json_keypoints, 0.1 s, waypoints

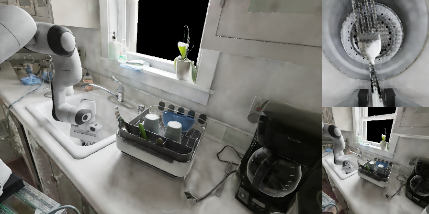R 449 64 -179, -22 -5 -97, 21 -98 0, 18. Camera -109 -597 496, 85 31 -43, 39 -91 12
{"arm": {"points": [475.1, 69.9, -62.2, 444.9, 83.0, -179.1, 452.9, 45.6, -179.1]}}

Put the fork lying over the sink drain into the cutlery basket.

{"arm": {"points": [474.9, 69.4, -61.8, 446.1, 76.5, -178.7, 451.4, 51.5, -178.8]}}
